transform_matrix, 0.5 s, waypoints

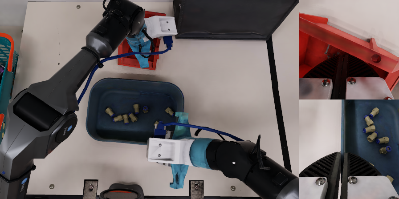R 172 -33 69, 17 59 -79, 99 -8 15, 3. L 472 -5 24, 23 -14 -96, -96 -18 -21, 1. Camera 110 -25 691, 28 0 -96, 1 -100 0
right matrix: -0.030 0.985 0.167 0.172 0.801 -0.077 0.594 -0.033 0.598 0.152 -0.787 0.069; gripper: 0.003
left matrix: 0.140 -0.963 0.231 0.472 -0.974 -0.176 -0.144 -0.005 0.179 -0.205 -0.962 0.024; gripper: 0.001

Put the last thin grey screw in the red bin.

right matrix: -0.029 0.986 0.163 0.171 0.804 -0.074 0.590 -0.034 0.594 0.148 -0.791 0.068; gripper: 0.000
left matrix: 0.133 -0.957 0.259 0.477 -0.974 -0.175 -0.147 -0.005 0.186 -0.232 -0.955 0.030; gripper: 0.000
